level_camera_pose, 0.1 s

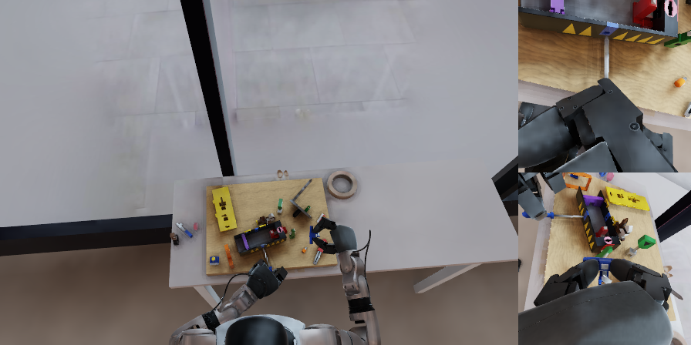R 150 1023 354, -76 59 28, -1 -44 90, 13, tips -11 67 124, -10 88 122, -47 34 57. L 11 1125 263, 24 90 37, 88 -36 30, 11, tips 22 69 118, 26 87 123, 51 33 44. Camera 1173, -2 87 49, 100 2 0
R537756339424559528499456590013t500500500i500500500m500500500 L503781316524590537588464530011t500500500i500500500m500500500

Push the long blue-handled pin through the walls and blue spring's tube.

R535756339427564526496459591000 L503781316525590537588463531000
